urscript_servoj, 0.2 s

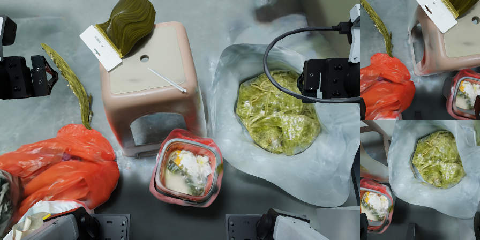R joints -13 77 99 -85 -5 -12, 272 -277 719, 45 -1 -89, 0 -100 1, 98. L joints 17 77 91 -76 11 11, 293 286 697, 50 -5 -87, 4 -100 8, 96. Camera 57 -13 1130, 33 1 -95, 0 -100 -1
servoj([-0.2191, 1.3510, 1.7235, -1.4831, -0.0899, -0.2075]) # right
rq_move(0) # right
servoj([0.2967, 1.3442, 1.5923, -1.3271, 0.1886, 0.1834]) # left
rq_move(5) # left

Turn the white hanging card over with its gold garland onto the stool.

servoj([0.3915, 1.3430, 1.4560, -1.1501, 0.3968, 0.0902]) # left
rq_move(28) # left
